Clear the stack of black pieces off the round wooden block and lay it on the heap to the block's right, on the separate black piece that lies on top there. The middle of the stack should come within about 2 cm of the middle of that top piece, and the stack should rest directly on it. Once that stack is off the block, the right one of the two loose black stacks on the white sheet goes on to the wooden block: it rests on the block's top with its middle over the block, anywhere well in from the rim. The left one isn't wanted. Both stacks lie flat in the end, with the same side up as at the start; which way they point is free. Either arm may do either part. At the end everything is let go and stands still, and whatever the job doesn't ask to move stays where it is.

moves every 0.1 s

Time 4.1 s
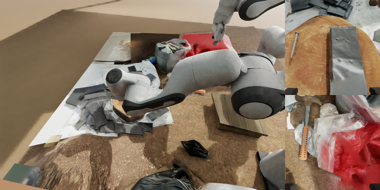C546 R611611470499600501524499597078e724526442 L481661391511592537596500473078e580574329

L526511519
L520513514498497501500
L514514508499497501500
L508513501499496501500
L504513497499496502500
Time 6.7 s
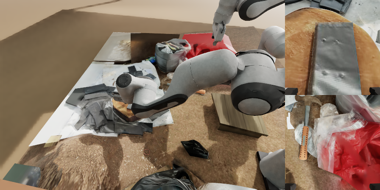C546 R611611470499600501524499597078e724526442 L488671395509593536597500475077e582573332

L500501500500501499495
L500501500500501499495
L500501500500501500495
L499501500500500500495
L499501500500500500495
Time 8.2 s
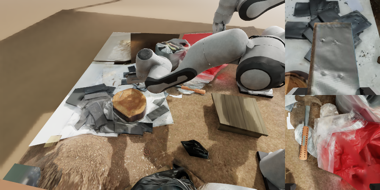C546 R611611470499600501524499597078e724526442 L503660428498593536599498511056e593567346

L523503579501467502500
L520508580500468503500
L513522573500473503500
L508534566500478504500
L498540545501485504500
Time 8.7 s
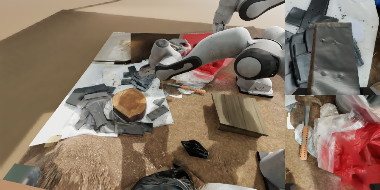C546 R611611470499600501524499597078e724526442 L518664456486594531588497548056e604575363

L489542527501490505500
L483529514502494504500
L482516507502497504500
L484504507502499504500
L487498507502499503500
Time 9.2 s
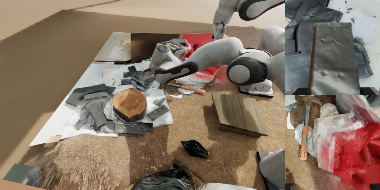C546 R611611470499600501524499597078e724526442 L517674460482594530584498554056e604586367

L489497507502500503500
L491499506501500503500
L492501505
L494501504
L497501504
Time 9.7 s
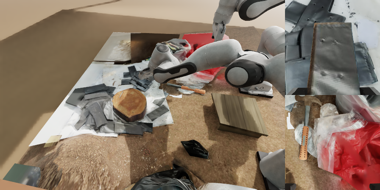C546 R611611470499600501524499597078e724526442 L515674461480593530584500554056e603588367

L499500503
L500499502
hold
hold
hold
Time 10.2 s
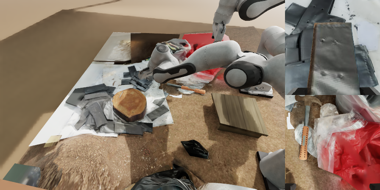C546 R611611470499600501524499597078e724526442 L514674462480593531584500554056e603590367

L501499499
L501500499
L501499499
L501500498
L501499498
L500503500
L498507501
L497511502
L494515504
L494515504
L495514505
L496511504
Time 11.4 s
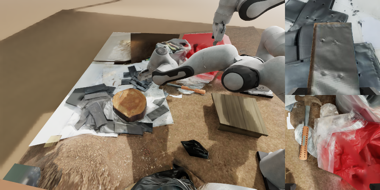C546 R611611470499600501524499597078e724526442 L513678462479593531584501554056e602594367

L498508504
L498504504500500499523
L499502503500500499523
L499501502500500499515
L500501502
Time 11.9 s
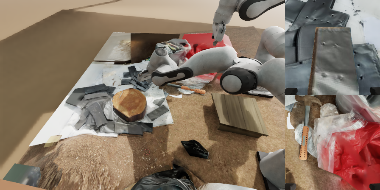C546 R611611470499600501524499597078e724526442 L512679462479592532584500555079e601596366

L501493501
L502484499
L507470489496508499500
L512457478493517499500
L521458460488527498500
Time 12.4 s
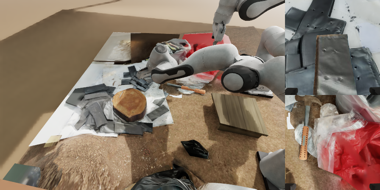C546 R611611470499600501524499597078e724526442 L512674463479592532586502551078e601593366

L530465445485534497500
L536477436484538497500
L541487433483541497500
L543493433483542497500
L543494434484542497500
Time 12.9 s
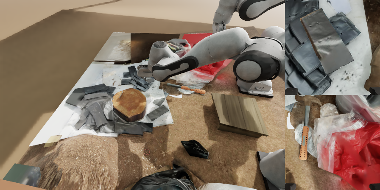C546 R611611470499600501524499597078e724526442 L517666446490597522599508509078e600572359

L543496434484542497500
L542498433484542497500
L540510436485539497500
L537521439487537497500
L530527455490528497500
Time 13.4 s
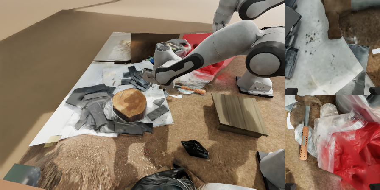C546 R611611470499600501524499597078e724526442 L527671425498600504590503456078e601560352

L523529469493520498500
L515518482497512499500
L510509490499507500500
L506503494500505500500
L504501494501503500500
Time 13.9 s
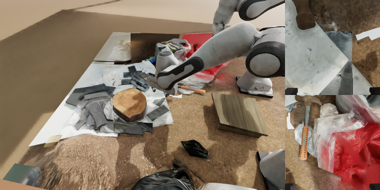C546 R611611470499600501524499597078e724526442 L531677421500600499584499446078e601560351

L504501494
L503501494
L504500494
L503499495
L503497497
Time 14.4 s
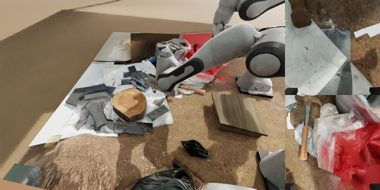C546 R611611470499600501524499597078e724526442 L531678420500600499583500444078e601560351

L503496498
L502496500
L502497500
hold
hold
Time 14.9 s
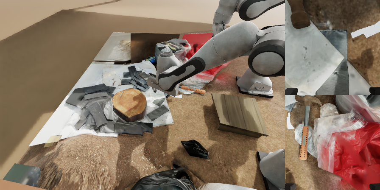C546 R611611470499600501524499597078e724526442 L532676419500600500583500444078e602559351

hold
L499502501
L499501501
L499501501
L499501501
L499501501
L499501501
L499501501
L499506503
L499512505
L499519508
L498526511500498500500
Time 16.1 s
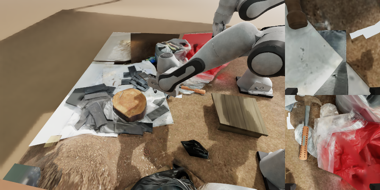C546 R611611470499600501524499597078e724526442 L533678419501600500583499444078e601560351

L497528512
L496527513
L496523511
L496518510500497502500
L497514507499497502500
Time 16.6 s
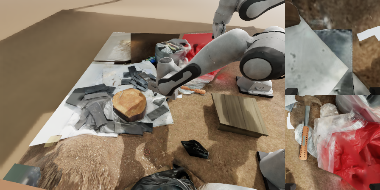C546 R611611470499600501524499597078e724526442 L533686421501600501583499444078e599565353

L498511505499498502500
L498508505
L497506505
L497505505
L496504505
L496504505
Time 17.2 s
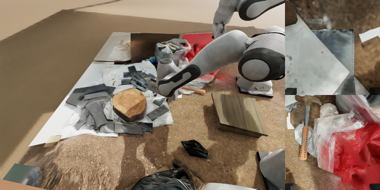C546 R611611470499600501524499597078e724526442 L534688421501600501583499445078e599566354

L497504504
L497503502
L497502501
L498501499
L498501499
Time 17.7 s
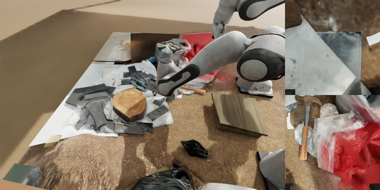C546 R611611470499600501524499597078e724526442 L533688422500600500584500446078e599567355

hold
hold
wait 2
L500500499500500499495
L500501499500500499495
L500501499500500499491
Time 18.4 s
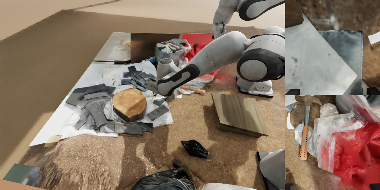C546 R611611470499600501524499597078e724526442 L532688422499600500584500446069e599567355

L501501499500500499491
L502501498500500499491
L503498498500500499491
L501492492500500499495
L500485487500500499495
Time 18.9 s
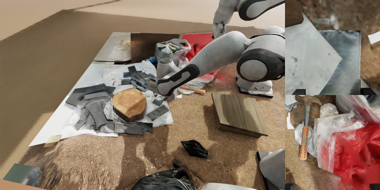C546 R611611470499600501524499597078e724526442 L532688422499600500584500446057e599567355

L500467486500500499495
L502449488500500499506
L501427489
L501411488
L483419481
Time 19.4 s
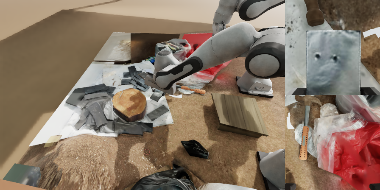C546 R611611470499600501524499597078e724526442 L528676421498600500585501448057e601561351

L466433473
L448459467500502498500
L435480467500503498500
L428495470501503498500
L425503475501503498500
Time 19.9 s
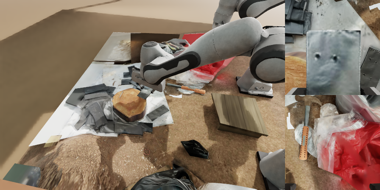C546 R611611470499600501524499597078e724526442 L506658408498600499586501448057e596560344

L429509482501503498500
L435512487501503498500
L453516496501503498500
L468519502501503498500
L483513507502503498500
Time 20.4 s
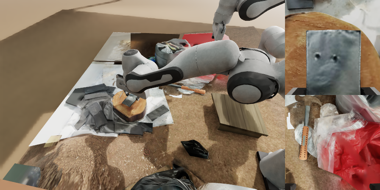C546 R611611470499600501524499597078e724526442 L486665401499600498586500449057e586577343

L492505508502503499500
L496497507502503499500
L499491506502503498500
L500490505501503498500
L502491505501503498500
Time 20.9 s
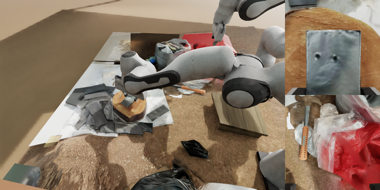C546 R611611470499600501524499597078e724526442 L484666402499600499585500448057e584582343

L502493504502503498500
L502497503
L502499501
hold
hold
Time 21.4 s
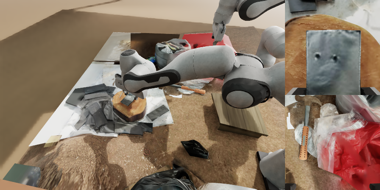C546 R611611470499600501524499597078e724526442 L485665403500600500584500446057e584582343

hold
hold
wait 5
L499505500
L498508501
L497513502
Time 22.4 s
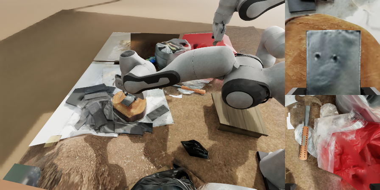C546 R611611470499600501524499597078e724526442 L485666403501600500584499446057e584583343

L495515503
L494514504
L493512504
L494509504
L495506503
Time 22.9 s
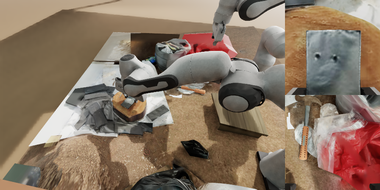C546 R611611470499600501524499597078e724526442 L485671403502600500584499446057e583587343

L496503503500500502522
L496500503500500502522
L496499503500500502515
L496499503
L496490502
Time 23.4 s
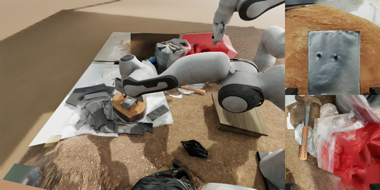C546 R611611470499600501524499597078e724526442 L484671403501600500584499446078e583587343

L497481502
L502463500
L508447497
L528442489
L532454487
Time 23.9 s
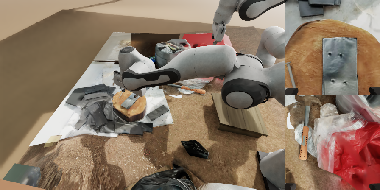C546 R611611470499600501524499597078e724526442 L484659405499600502584502446077e585580343

L551459478497500498500
L568472471498499498500
L583481465
L596488459
L608497451497498497500
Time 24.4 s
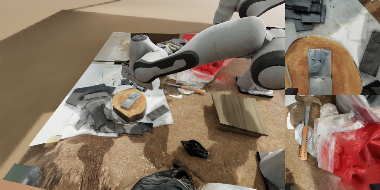C546 R611611470499600501524499597078e724526442 L497644402496600504583506445077e595555337

L619510444495498495500
L625519440494498494500
L621521441495498495500
L612515445496498497500
L587503456
